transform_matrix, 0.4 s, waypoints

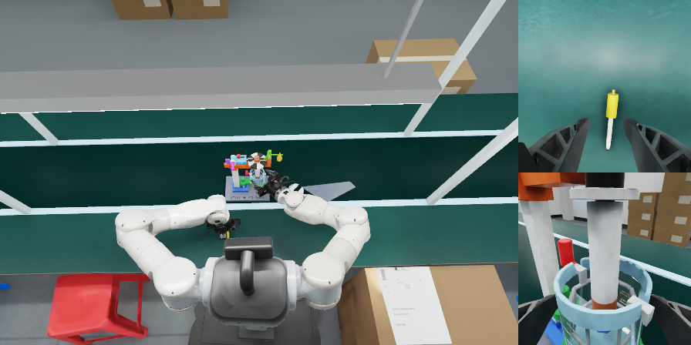R 555 -29 134, 72 65 -24, 67 -74 0, 82. L 312 121 67, -2 -4 -100, -9 100 -4, 32. Camera -152 -30 1395, 50 0 -86, -2 -100 -1
right matrix: 0.179 0.669 0.722 0.555 0.161 -0.744 0.649 -0.029 0.971 0.000 -0.241 0.134; gripper: 0.082
left matrix: -0.996 -0.089 -0.017 0.312 -0.088 0.995 -0.041 0.121 0.021 -0.040 -0.999 0.067; gripper: 0.032

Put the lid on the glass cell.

right matrix: 0.176 0.671 0.720 0.555 0.151 -0.742 0.654 -0.029 0.973 -0.006 -0.232 0.133
left matrix: -1.000 -0.016 -0.005 0.308 -0.016 1.000 0.005 0.124 0.004 0.005 -1.000 0.067; gripper: 0.033
